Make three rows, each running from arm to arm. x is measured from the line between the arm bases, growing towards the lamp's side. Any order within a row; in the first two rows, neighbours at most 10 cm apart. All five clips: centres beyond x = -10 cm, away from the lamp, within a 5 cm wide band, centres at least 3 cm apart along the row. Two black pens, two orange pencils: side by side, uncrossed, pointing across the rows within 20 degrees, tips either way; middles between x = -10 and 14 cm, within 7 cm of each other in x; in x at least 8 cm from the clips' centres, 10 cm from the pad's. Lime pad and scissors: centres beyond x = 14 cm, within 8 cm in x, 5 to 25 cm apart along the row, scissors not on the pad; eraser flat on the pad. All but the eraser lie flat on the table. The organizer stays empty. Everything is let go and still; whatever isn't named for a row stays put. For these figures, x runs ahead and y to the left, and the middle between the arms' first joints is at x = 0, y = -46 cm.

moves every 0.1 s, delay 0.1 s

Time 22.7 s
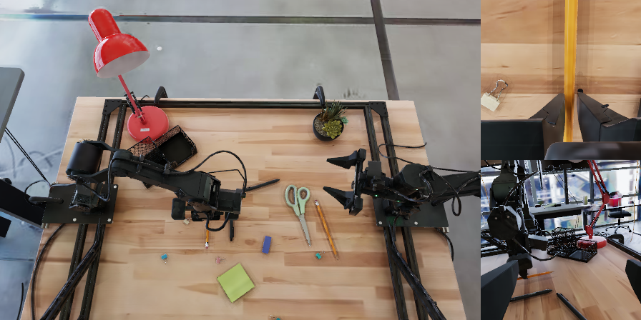C566 R555707333403497524524509597080 L476753317501600501600499500007

L499511500
L499505500
hold
L498502500
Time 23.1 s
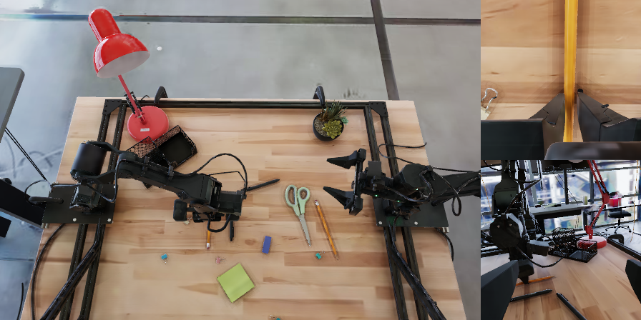C566 R555707333403497524524509597080 L476757317501600501600499500007

hold
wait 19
L500500499500500500532
L500500500500500500532
L501499500500500500522
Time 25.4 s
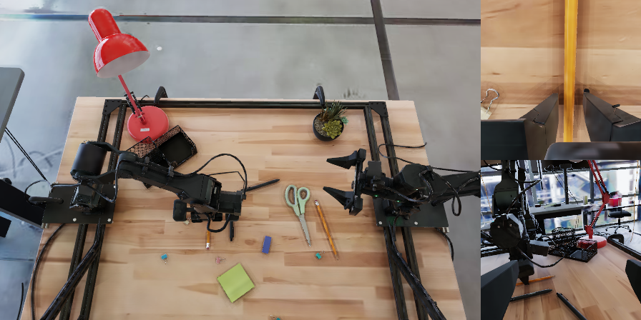C566 R555707332403497524524509597080 L476757317500600501600500501025

hold
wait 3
L500497500
L499496501
L498489500500503500500
